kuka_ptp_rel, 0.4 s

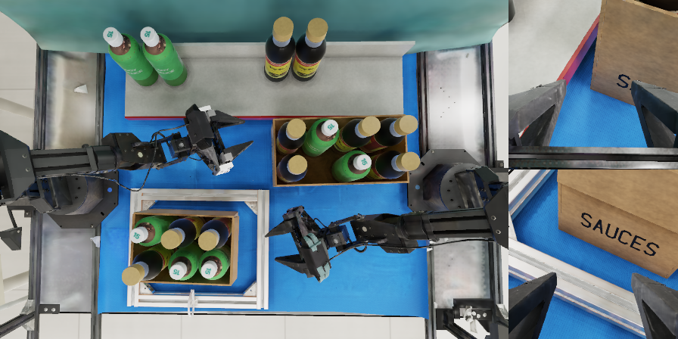R joints 17 10 48 -4 -31 -5, -135 -30 101, -29 84 -45, 91 38 13, 55. L joints 16 7 51 -5 -35 -4, 132 44 113, 30 -86 -41, -92 -37 11, 48. Camera 3 2 870, 6 2 -100, 0 -100 -2

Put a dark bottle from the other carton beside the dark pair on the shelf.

R: PTP_REL {A1 -3.93, A2 -4.67, A3 -13.90, A4 2.90, A5 29.20, A6 7.13}
R: GRIP(54.2)
L: PTP_REL {A1 -2.78, A2 -15.12, A3 -1.93, A4 4.24, A5 29.34, A6 -12.27}
L: GRIP(46.8)
